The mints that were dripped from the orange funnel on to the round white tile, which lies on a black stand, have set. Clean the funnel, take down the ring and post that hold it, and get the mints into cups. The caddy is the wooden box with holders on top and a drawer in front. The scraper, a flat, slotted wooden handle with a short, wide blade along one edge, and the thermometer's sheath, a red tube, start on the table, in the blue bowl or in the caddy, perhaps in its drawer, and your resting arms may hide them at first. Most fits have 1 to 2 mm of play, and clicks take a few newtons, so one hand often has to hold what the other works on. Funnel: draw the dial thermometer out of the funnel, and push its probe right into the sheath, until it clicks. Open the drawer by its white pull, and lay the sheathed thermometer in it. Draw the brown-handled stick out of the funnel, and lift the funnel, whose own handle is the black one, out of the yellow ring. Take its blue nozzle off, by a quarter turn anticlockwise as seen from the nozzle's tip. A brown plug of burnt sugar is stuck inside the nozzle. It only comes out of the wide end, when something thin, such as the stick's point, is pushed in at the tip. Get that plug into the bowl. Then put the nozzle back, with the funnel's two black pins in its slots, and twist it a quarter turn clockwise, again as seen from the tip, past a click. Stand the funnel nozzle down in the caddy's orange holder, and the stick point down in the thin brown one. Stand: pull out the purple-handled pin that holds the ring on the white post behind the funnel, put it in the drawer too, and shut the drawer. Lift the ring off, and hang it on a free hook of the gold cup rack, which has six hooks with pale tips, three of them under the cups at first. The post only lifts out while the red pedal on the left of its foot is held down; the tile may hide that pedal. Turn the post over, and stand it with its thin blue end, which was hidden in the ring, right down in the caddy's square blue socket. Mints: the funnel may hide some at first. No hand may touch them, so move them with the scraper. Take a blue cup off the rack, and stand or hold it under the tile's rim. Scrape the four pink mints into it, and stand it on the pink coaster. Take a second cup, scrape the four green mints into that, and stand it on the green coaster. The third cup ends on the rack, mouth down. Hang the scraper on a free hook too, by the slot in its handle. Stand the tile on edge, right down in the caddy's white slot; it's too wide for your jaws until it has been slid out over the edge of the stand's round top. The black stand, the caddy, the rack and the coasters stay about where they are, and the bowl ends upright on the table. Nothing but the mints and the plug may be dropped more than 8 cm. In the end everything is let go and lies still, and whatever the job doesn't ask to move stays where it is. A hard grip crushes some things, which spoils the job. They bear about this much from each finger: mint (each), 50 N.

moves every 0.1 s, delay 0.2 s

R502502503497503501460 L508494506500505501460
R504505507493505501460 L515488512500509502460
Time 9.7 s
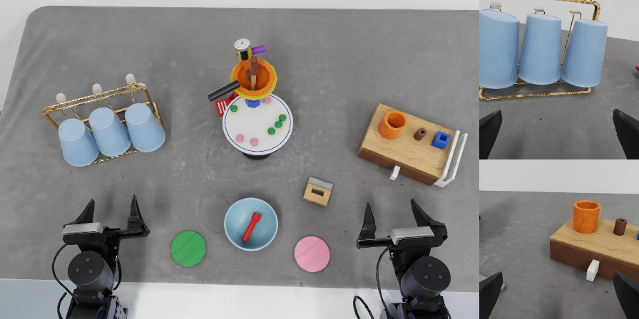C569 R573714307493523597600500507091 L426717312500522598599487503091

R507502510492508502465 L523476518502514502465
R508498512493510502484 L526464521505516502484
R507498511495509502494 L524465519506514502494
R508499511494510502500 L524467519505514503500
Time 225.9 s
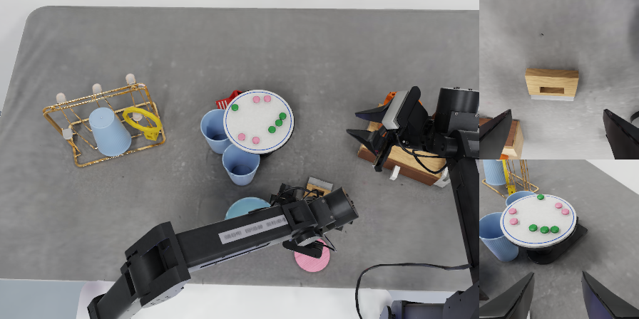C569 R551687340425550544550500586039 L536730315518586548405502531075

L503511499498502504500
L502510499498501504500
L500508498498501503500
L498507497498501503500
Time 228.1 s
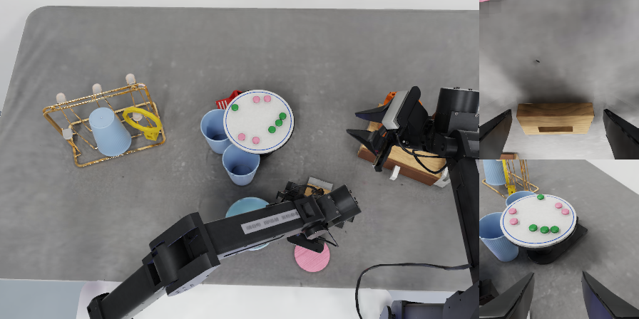C569 R551687340425550544550500586039 L540743320515587547406498534075

L500501500500500500460
L500502500500500500460
L500502500500500500460
L499501500500500500460
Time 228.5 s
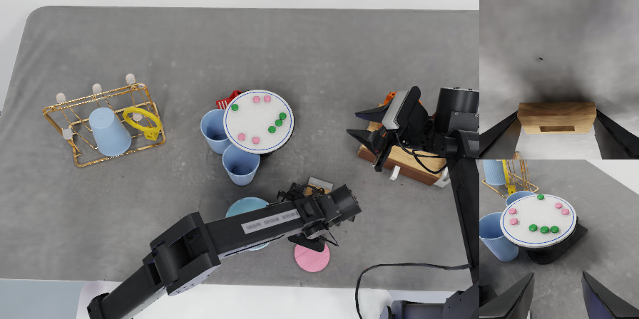C569 R551687340425550544550500586039 L540743320516587547406498535057

L499501500500500500460
L499492500
L499483500
L499471500
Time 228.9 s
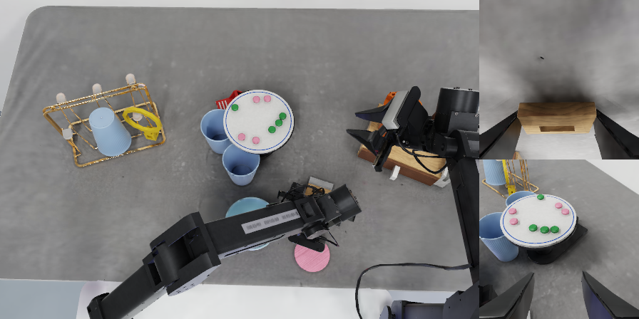C569 R551687340425550544550500586039 L540743320516587548406498535057

L501461501
L501462501
L499469500
L499482499
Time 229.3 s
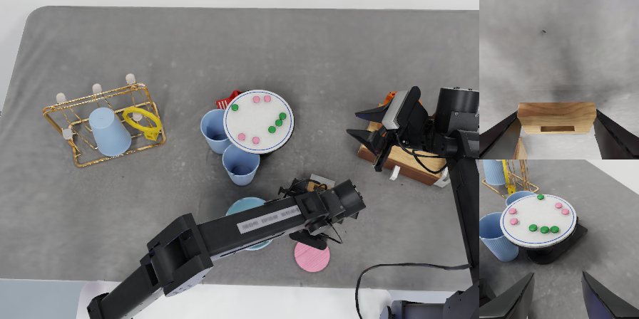C569 R551687340425550544550500586039 L541735320515587546406498535057

L500489500
L501492500
L501492501
L501492501
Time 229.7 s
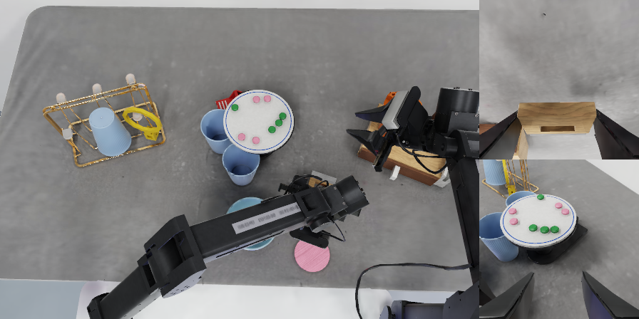C569 R551687340425550544550500586039 L540731319515587546406497535057

L501493500
L501495500
L501498500
hold
hold
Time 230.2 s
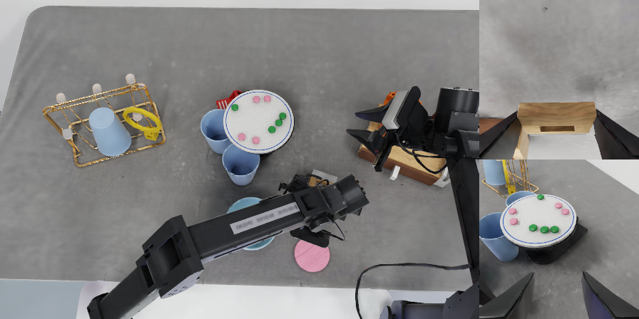C569 R551687340425550544550500586039 L540729320516587547406498535057

hold
L493488505501497498490
L487477511501495495490
L476465520501492491490
L469461525501489488490
L465460528502488486490
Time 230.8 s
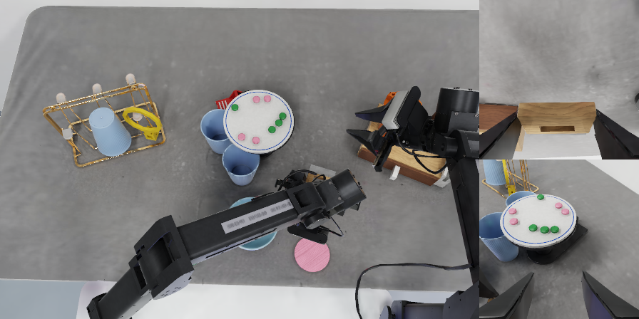C569 R551687340425550544550500586039 L537723322518586548405502532057

L465461529503488485490
L464465530503488484490
L465467531503487484490
L472475525503490487490
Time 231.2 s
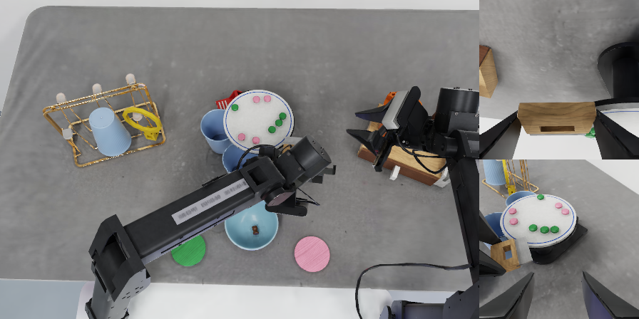C569 R551687340425550544550500586039 L523707334524580555403518516057

L479481519502492489490
L491492509494482481490
L499498503487470471490
L502501500483462465490
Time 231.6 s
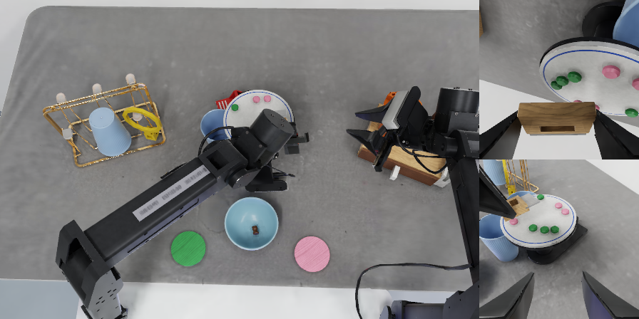C569 R551687340425550544550500586039 L512697343528575561406534502057

L502501500483460464490
L502501500482459463490
L502501500482459463490
L502500501482459463490
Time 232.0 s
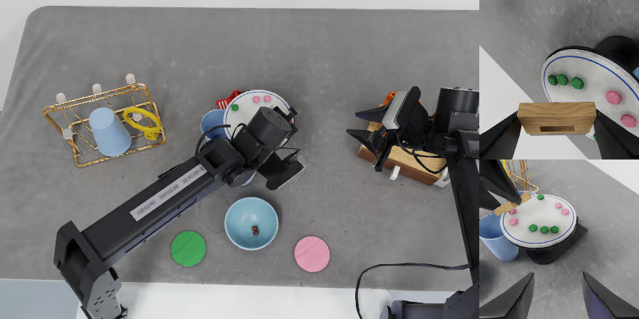C569 R551687340425550544550500586039 L512697343529575560435562455057

L502500502483459463490
L502500502483459463490
L502500502483459463490
L502500502482459463490
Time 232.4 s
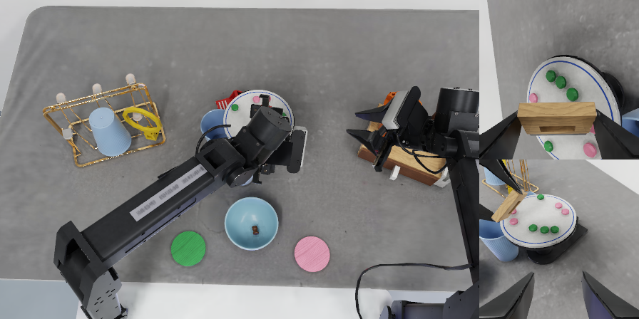C569 R551687340425550544550500586039 L511697342531574559496563423057

L502500503482459463490
L502500503483459463490
L502501503483459464490
L496501508490472474490
